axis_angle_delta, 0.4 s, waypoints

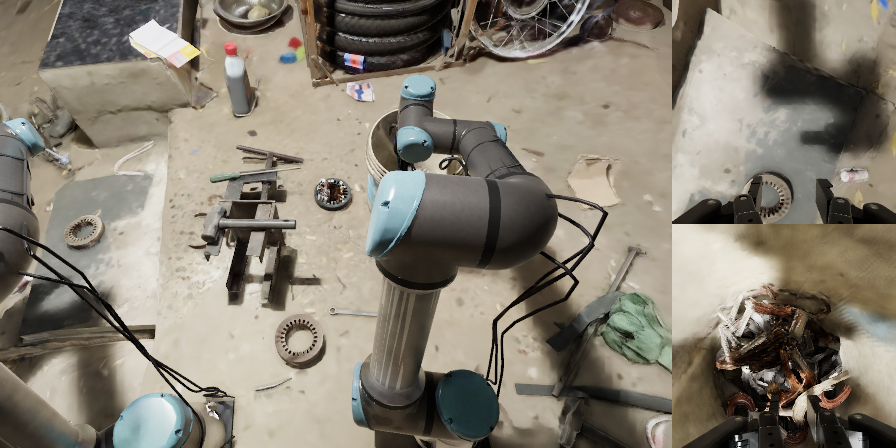R 607 -270 125, 0 0 -100, -100 0 0, 28. L 507 723 181, -1 0 -100, -43 90 0, 51. Camera -120 -47 1004, 56 -2 -83, -7 -100 -2

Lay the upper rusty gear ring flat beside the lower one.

right position: -0.4 0.0 11.9; rotation: -0.22 -0.98 0.00 0.3; gripper: 2.8
left position: 0.0 0.0 0.0; rotation: -0.47 -0.72 0.52 0.1; gripper: 5.1
